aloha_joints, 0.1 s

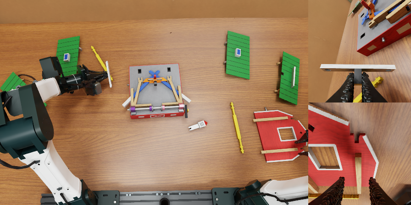R joints -59 108 67 -63 -8 26, 157 -475 56, 0 26 -97, -100 -5 -1, 32. L joints 16 126 70 -8 69 115, 449 219 79, 42 -85 -31, -64 -3 -77, 9. Camera 67 33 789, 35 0 -94, -2 -100 0
[0.284, 2.198, 1.224, -0.132, 1.208, 2.010, 0.09, -1.031, 1.882, 1.171, -1.092, -0.142, 0.460, 0.32]

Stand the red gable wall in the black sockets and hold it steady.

[0.284, 2.198, 1.224, -0.132, 1.208, 2.010, 0.00, -1.011, 1.893, 1.109, -1.030, -0.132, 0.470, 0.32]
